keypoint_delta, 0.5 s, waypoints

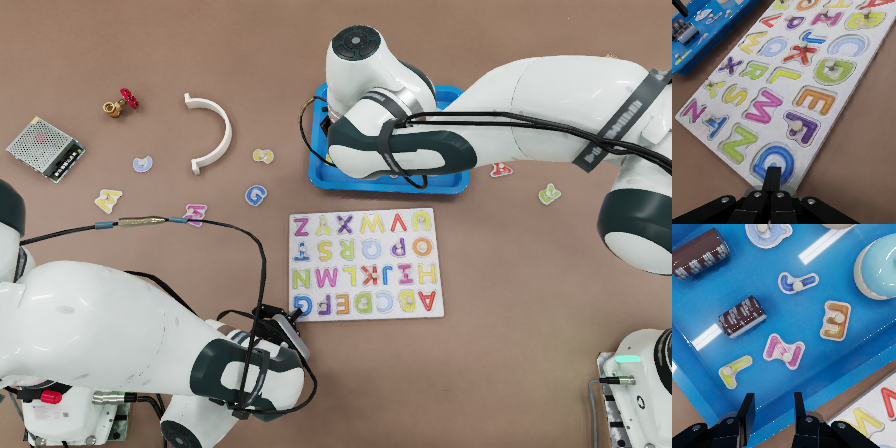R 5 961 505, 0 100 1, 80 1 -60, 36. L -108 1021 201, 36 70 62, 56 36 -74, 0. Camera 1043, -3 93 35, 100 3 0

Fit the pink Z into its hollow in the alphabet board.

R524524515509502513491500482 L496513498495500503500503497
